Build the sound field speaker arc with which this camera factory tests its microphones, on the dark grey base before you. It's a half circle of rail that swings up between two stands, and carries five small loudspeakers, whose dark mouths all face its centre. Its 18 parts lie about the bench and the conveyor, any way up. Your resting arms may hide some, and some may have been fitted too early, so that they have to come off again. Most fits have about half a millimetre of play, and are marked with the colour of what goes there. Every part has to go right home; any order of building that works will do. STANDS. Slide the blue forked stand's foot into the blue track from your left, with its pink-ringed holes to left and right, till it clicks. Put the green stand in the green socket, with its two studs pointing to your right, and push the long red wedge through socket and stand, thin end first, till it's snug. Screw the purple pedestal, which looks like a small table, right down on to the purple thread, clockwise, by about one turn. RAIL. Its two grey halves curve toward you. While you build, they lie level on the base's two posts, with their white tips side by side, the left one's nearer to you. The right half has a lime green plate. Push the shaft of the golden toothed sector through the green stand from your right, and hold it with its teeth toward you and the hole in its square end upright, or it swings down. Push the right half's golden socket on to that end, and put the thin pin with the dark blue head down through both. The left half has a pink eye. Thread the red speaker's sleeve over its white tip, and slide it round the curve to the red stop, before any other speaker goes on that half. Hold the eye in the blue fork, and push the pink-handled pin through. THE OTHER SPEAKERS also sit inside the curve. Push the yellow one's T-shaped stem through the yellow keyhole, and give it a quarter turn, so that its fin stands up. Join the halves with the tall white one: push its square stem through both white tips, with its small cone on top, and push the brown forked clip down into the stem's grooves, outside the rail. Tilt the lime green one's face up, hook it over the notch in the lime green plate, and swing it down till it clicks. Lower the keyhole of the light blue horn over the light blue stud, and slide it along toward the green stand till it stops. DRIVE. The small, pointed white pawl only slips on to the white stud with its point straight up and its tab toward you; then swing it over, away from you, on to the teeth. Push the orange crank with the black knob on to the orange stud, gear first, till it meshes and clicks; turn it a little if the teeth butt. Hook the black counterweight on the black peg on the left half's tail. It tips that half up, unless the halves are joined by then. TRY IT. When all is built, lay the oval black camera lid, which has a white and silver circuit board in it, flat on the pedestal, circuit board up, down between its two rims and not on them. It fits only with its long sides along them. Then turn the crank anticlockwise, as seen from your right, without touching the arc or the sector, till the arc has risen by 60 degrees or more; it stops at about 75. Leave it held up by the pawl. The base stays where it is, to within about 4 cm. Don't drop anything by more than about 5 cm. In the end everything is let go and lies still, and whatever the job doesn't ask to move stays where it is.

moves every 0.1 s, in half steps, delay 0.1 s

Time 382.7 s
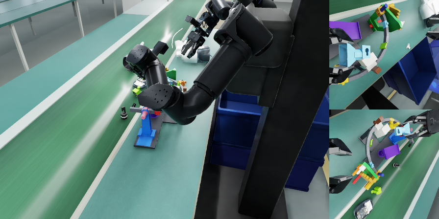C535 R530628567444576468447496585042e638578597 L501639502545577546571501429044e512601400

R525508546498512501500
R514504523498506499500
R506504510
hold
hold
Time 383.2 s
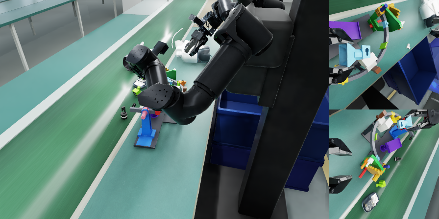C535 R534629575441575471453497588042e647576590 L501639502545577546571501429044e512601401

hold
L501508525505496495490
L505518551511492491490
L509530579519490484490
L509536594521486483490
L513542603520482481490
L513542609520480479490
